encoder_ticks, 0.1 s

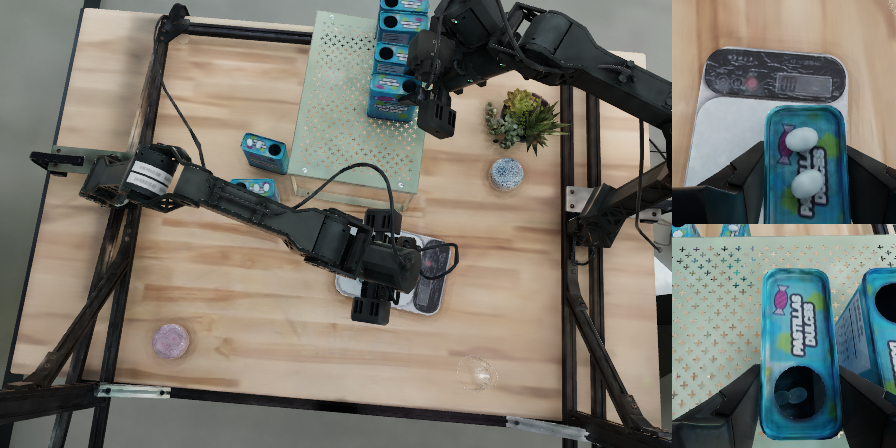R joints -27 93 89 -50 -14 -18, 158 -70 239, 4 63 -78, 100 -8 -1, 36. L joints -15 129 112 -44 -6 -9, -128 -79 112, -3 -50 -86, -100 7 -1, 35. Camera -238 21 1010, 21 1 -98, 8 -100 1
1739,3110,3056,1482,1884,1839,36,1875,3514,3324,1545,1981,1941,35

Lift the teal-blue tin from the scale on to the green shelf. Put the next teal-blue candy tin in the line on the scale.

1745,3103,3041,1497,1897,1831,26,1875,3515,3316,1550,1982,1944,27
